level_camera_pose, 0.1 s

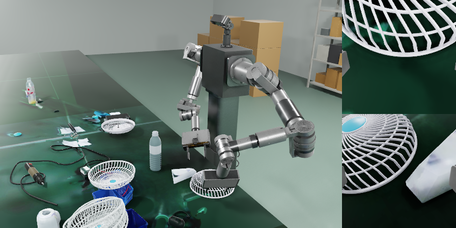R 137 818 1581, -2 50 -87, -97 20 14, 80. L 205 843 1301, -3 83 55, 100 0 6, 80. Camera 901, 0 34 94, 100 0 0
R534705645498550413403520514080 L551711575497583555600500506080

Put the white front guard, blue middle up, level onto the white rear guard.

R544708640503556417400507501080 L551711575496583555600500506080
